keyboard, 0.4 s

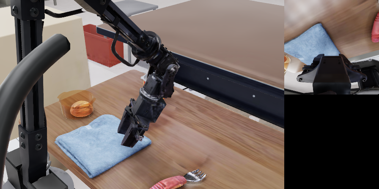R -31 359 469, -45 89 -9, 26 3 -97, 34. Camera 418, 0 50 87, 100 0 0

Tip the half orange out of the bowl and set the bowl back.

> a80 r12 w75 k3 e12 j14
